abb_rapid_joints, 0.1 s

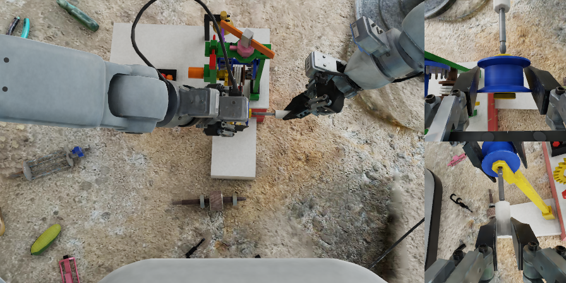R joints -16 34 -28 91 28 -29 -75, 391 -133 333, -20 66 -72, 95 -4 -31, 15. L joints -42 -61 111 -112 -67 8 -2, 397 -54 315, 19 -60 -78, -97 3 -25, 46. Camera 104 12 1201, 26 0 -97, -1 -100 0
T_ROB_R: MoveAbsJ [-15.7,34.2,-28.4,90.8,28.0,-29.4,-75.3], vmax, fine, tool0;
T_ROB_R: g_MoveTo 14.7;
T_ROB_L: MoveAbsJ [-42.0,-61.3,110.6,-111.8,-66.9,8.0,-1.9], vmax, fine, tool0;
T_ROB_L: g_MoveTo 46.4;

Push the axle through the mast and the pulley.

T_ROB_R: MoveAbsJ [-15.5,34.8,-28.6,91.1,27.9,-30.0,-74.8], vmax, fine, tool0;
T_ROB_R: g_MoveTo 0.0;
T_ROB_L: g_MoveTo 1.5;
